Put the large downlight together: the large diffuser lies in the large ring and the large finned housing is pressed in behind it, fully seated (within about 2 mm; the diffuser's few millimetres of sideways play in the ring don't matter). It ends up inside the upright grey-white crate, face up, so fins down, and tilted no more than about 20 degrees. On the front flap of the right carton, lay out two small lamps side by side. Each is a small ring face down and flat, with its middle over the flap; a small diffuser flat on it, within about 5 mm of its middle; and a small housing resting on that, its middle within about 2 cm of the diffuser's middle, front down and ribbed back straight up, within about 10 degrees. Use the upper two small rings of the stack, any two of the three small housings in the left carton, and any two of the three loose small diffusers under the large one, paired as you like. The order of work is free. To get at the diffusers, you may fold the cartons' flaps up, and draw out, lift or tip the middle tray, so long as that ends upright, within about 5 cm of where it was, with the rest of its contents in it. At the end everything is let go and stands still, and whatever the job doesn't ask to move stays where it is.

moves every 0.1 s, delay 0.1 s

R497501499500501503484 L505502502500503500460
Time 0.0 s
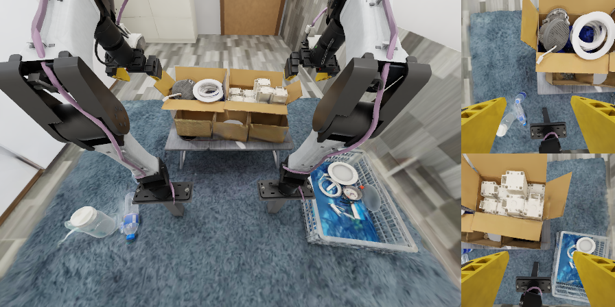C552 R562567383497589545600502503094 L424567380501590544600499499095

R494502498500502506484 L509503504500506499460
R487505496500504513491 L520508509501512499463
R480506493501506520500 L530512514501518498483
R475505491502508525500 L538515518502524497491
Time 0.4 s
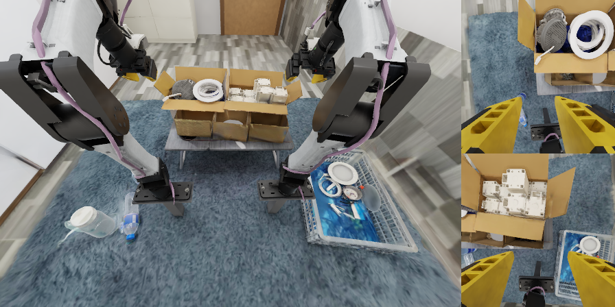C552 R560569382493590543600507501079 L427568382503590544600499494044

R472503491503508527500 L540513520503526496500
R470502493503508529500 L541513521503527496500
R469502494503508530500 L542513522503527496500
R469502495503509530500 L543513521503528496500
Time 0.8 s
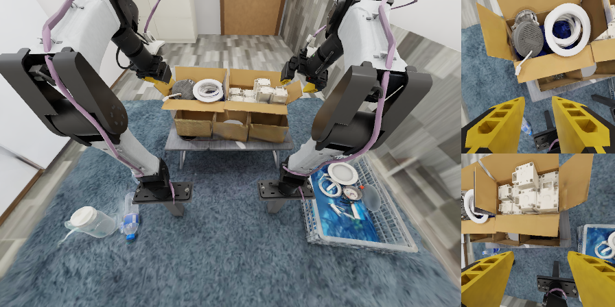C552 R553572379476586545595531492079 L439573387516589542595497470039

R469500495503509530500 L543514520503528496500
R469499495503509530500 L544513520504528495500
R470498495504509531500 L544513519504528495500
R470498496504508531500 L544513519503529495500
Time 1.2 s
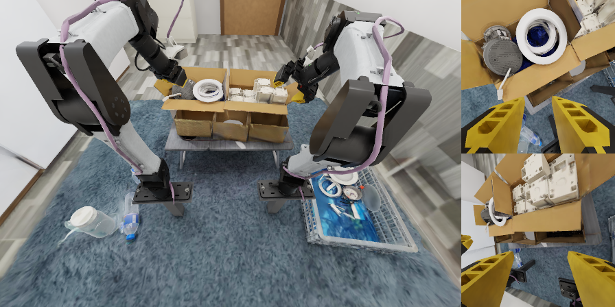C552 R545576376458577548582555484079 L452578393529588538584495446039

R470497496504508531500 L544513518503529495500
R471495497504508531500 L544511519504529495500
R471495498504508531500 L545506520505529494500
R471494498504508531500 L542506521506526494500
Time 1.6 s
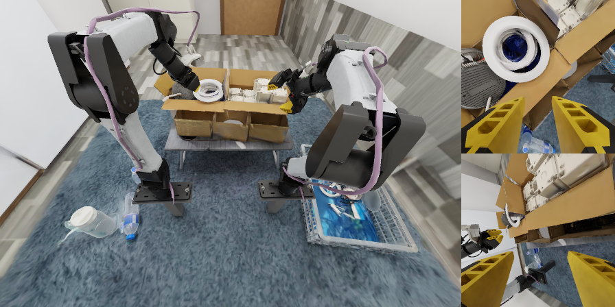C552 R537580373444563554562575476079 L464586399541587527566492425039

R471494498504508530500 L538509521505522494500
R471492498504507530500 L529512517504516495500
R473491499504507530500 L523511516503511496500
R474490500504508531500 L517507513503507496500
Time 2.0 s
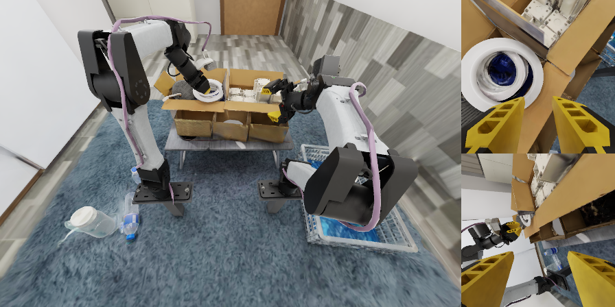C552 R529583370435546560537589472079 L474592405547586520551492414039

R475490500504508531500 L514504512503504496500
R474488503504508529500 L512502510503503496500
R476486508504509527500 L510502507502503496500
R480485516504509520500 L509503505500503497500
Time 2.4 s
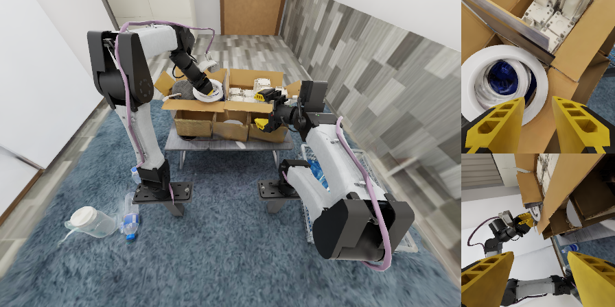C552 R519586367427527563510595472079 L476594409548585522548495413039

R486483521505510515500 L508504502499502497500
R491480523506510510500 L508503501498502497500
R497483519506508506500 L507501500499502497500
R499486515506507504500 L507501499499502497500
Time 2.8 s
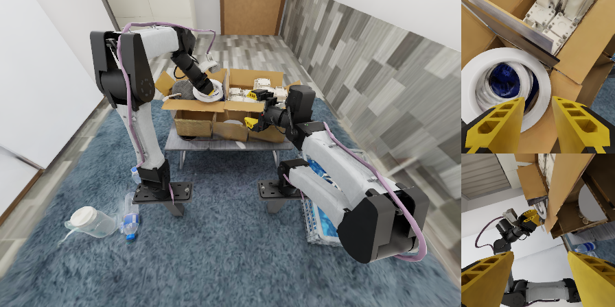C552 R512585370427518565497595470079 L477595410549585522548495412039

R499489513506505503500 L507500499499502497500
R496491511505503502500 L506501498498502497500
R497494509504503501500 L506501497498502497500
R497493508504502501500 L506501497498502497500
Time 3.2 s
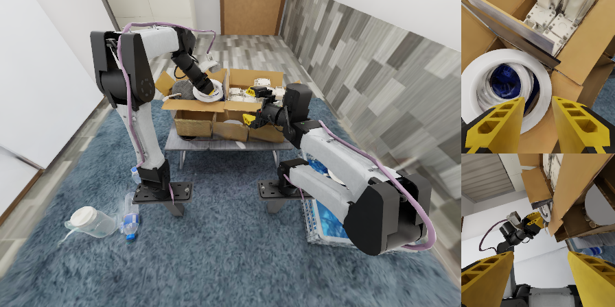C552 R511585373428515568494596472079 L477595410549584523548496412039

R496492508505502501500 L506501497498502497500
R496493508504502501500 L506501497498502497500
R496493508504502501500 L506501497498502497500
R498491506504502501500 L505501497498502498500
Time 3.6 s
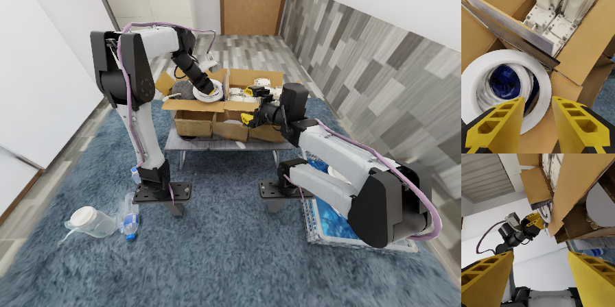C552 R510585375429516568494596472079 L477595410550584522547495412039

R500490505505502501500 L504501498
R500490503505501501500 L502501498
R500490503505501501500
R500491503504501501500
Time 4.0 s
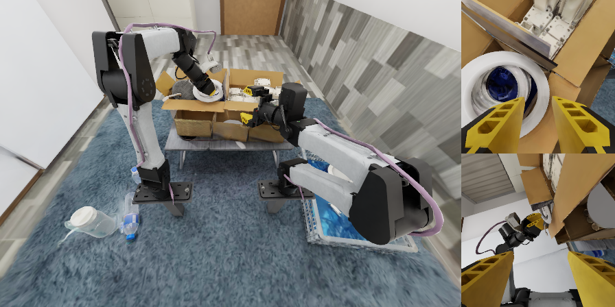C552 R509585376429515569493596472079 L478595410551583521546494412039

R500492502504501501500
R500492502503501501500
R500492502503501501500
R500492502503501501500
R500492502504501501500
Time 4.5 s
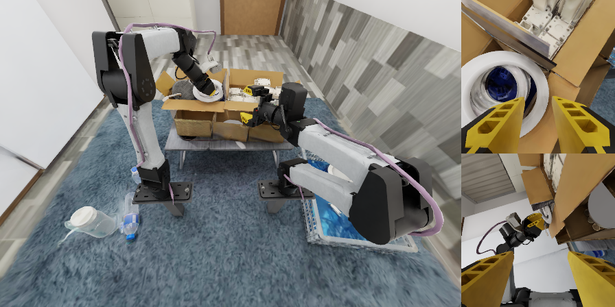C552 R509585376429515569493596472079 L478595410551583520546493412039

R500492502504501501500
R500493502503501501500
R500494501
R500495501
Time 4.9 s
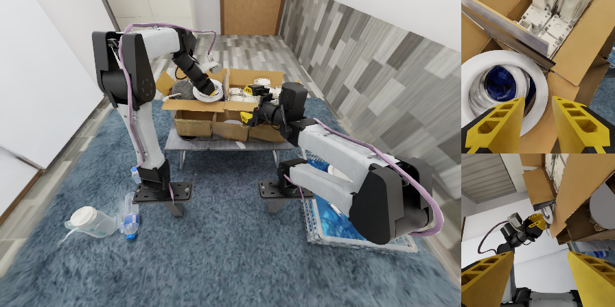C552 R509584376429514569493596473079 L478595409551584520546493411039

R500495501
R500495501
R500495501
R500495501
R500495501
R500496501
R500497501
R500497500
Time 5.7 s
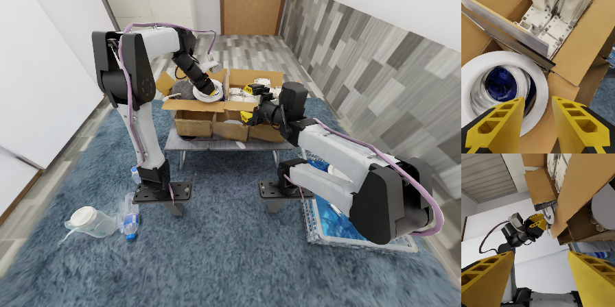C552 R509583376430513570492596474079 L478595410551584520546493411039

R500498500
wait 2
L503503500
L506506499
L509511498
L509515498
L507517497500498500500
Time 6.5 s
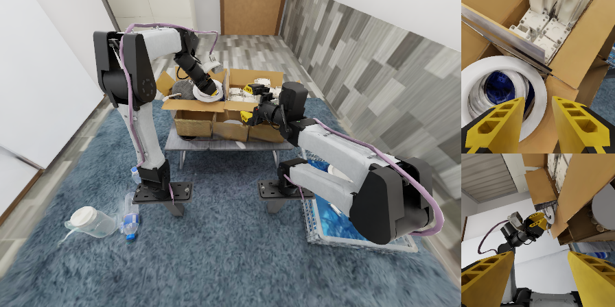C552 R509583376430513570492596475079 L481596409552583520544494410039

L503515499
L500512500
L498508501501497500500
L498507501501497500500
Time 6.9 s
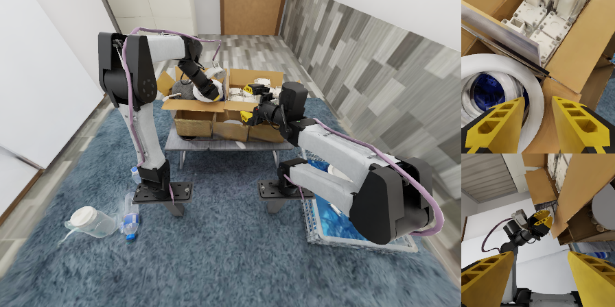C552 R509583376430513570492596475079 L483600409552583519544493410039

L497508500
L497508499
L497507499
L497505499
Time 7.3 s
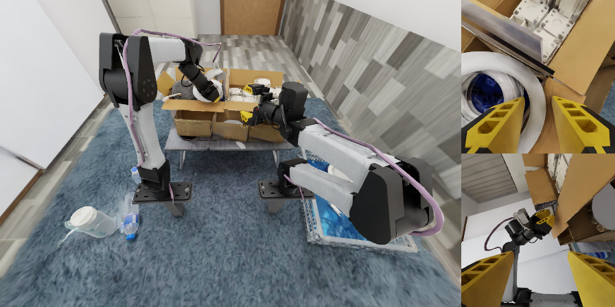C552 R509583376430513570492596475079 L483602409552583520544493411039

L497504498
L497504497
L496504497
L496504496
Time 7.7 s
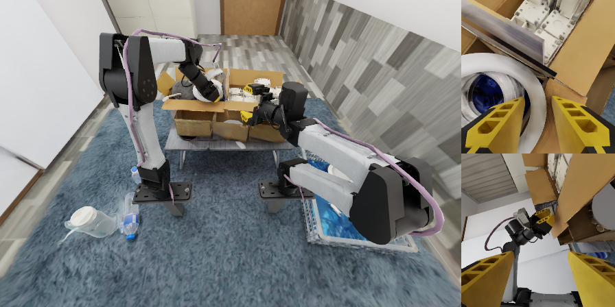C552 R509583376430513570492596475079 L483602410553582521544494411039

L496504496
L496504496
L496504496
L496504496
L497504496
L496504496
L496504496
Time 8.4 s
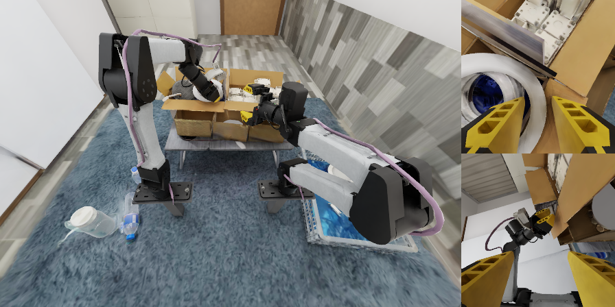C552 R509583376430513570492596475079 L483602410553582521544494411039

L496504496
L496504496
L496504496
L496504496
L497503497
L497502499
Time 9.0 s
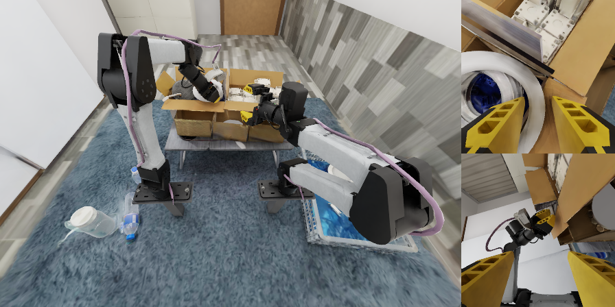C552 R509583376430513570492596475079 L483603409553582521545494411039

L497502499
L497502499
L497502499
L497502499
L497502499
L497502499
L497502500
L498501500500500502494
L498501499500500502494
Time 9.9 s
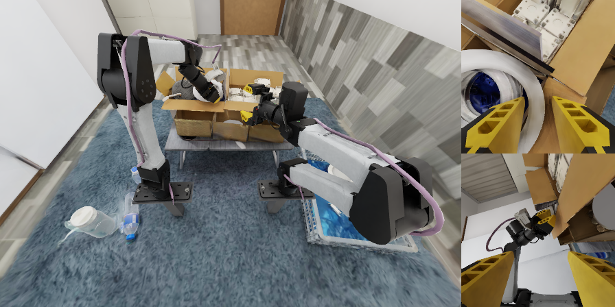C552 R509583376430512570492596475079 L483603409553582521546494411038

L499500499500500501488
L501499500500500500488
L502497501501501499488
L502497501501501499488
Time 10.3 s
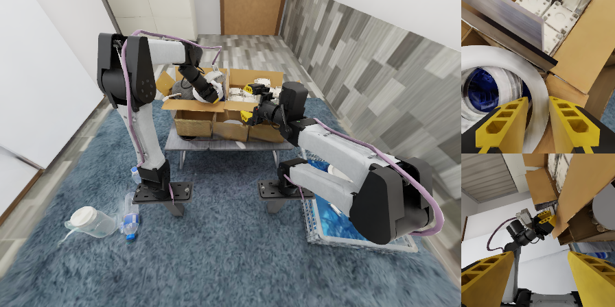C552 R509583376430512570492596475079 L482604408551584521546494412029

L501497501501501499494
L501497501501501499494
L502497501501501499494
L502497501501501499504
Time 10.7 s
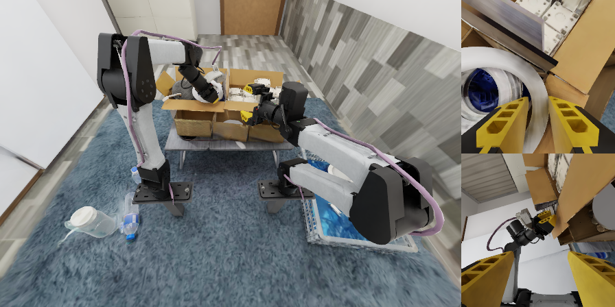C552 R509583376430512570492596475079 L482604408551584521546494412028

L502497501
L502497501
L502497501
L502497501
L501497501
L501497501
L501497501
L502497501
L502497501
L502497501
L502497501
L502497501
L501497501
L501497501
L501497501
L501497501
L502497501
L502497501
L502497501
L501497501
L501497501
L501498501
L502498501
L502498501
L502497501
L501492501
L501487500
L502474499
L502463500
L503457498499498496500
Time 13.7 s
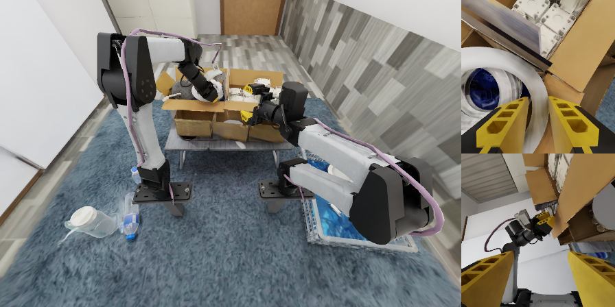C552 R509583376430512570492596475079 L482601408550584520546493412028

L503457495495496493500
L505461491488493489500
L508463488484491485500
L508468488480489483500
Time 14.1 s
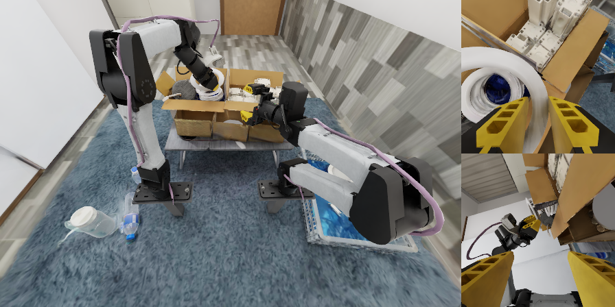C552 R509583376430512570492596475079 L483587407555581520549489413028

L507474488477487482500
L507475489475487482500
L508473490475487481500
L509470490476487481500
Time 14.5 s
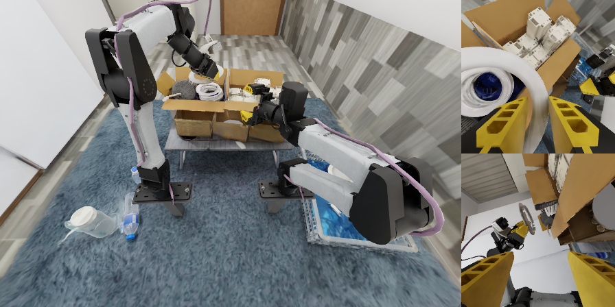C552 R509583376430512570492596475079 L485577404565575513555466424028

L509470489476487481500
L509469489476487480500
L509468491477487480500
L509469493477487480500
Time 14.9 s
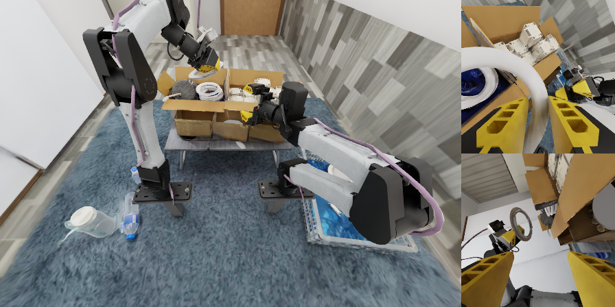C552 R509583376430512570492596475079 L487567401575566508557443441028

L509467493478487480500
L511471493478487480500
L513474494480487480500
L515480494481487479500
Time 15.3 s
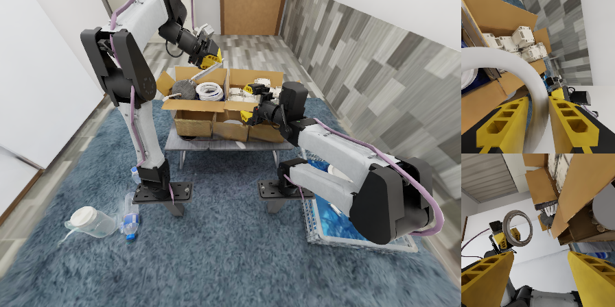C552 R509583376430512570492596475079 L489561399584554505553423465028

L517483495483487479500
L519485498484487479500
L520484502485487479500
L521482503486488479500
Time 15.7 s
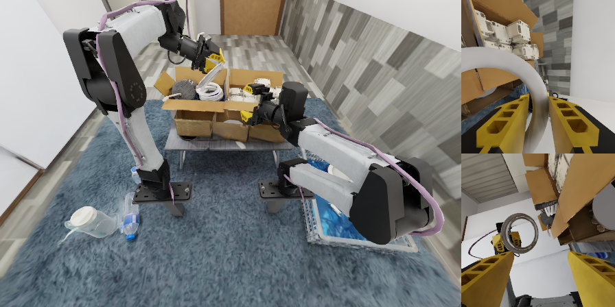C552 R509583376430512570492596475079 L493562396590542509543410492028

L520480504487488479500
L515480505493491483500
L513479505494492485500
L511479505496493486500
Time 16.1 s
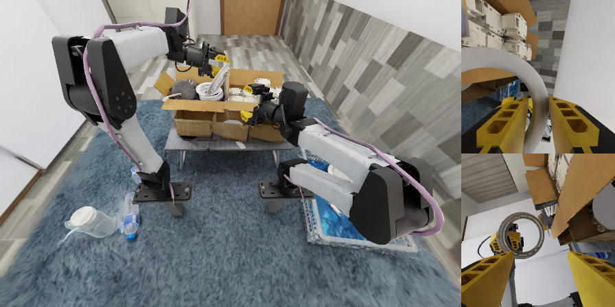C552 R509583376430512570492596475079 L498562395594530514529405512028

L511482503495493487500
L511484502495493487500
L510484503495492488500
L508485503497492490500
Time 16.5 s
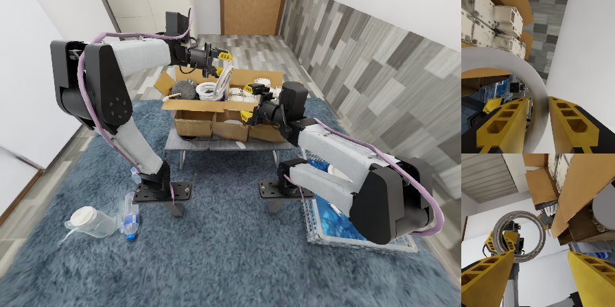C552 R509583376430512570492596475079 L501561395596522517517405524028

L506484504499492491500
L503484504502494494500
L501486504504496495500
L500488504505497497500
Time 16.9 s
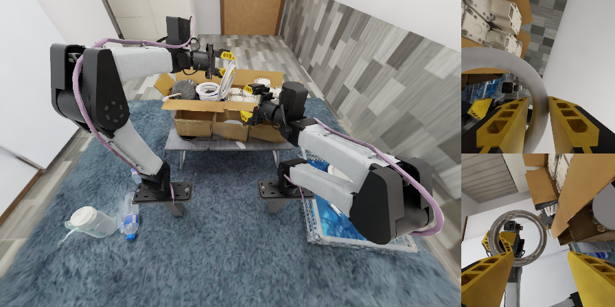C552 R509583376430512570492596475079 L503560394596517520510405531028

L500490503505497498500
L500491503504497498500
L500492502504498498500
L500492502505498499500
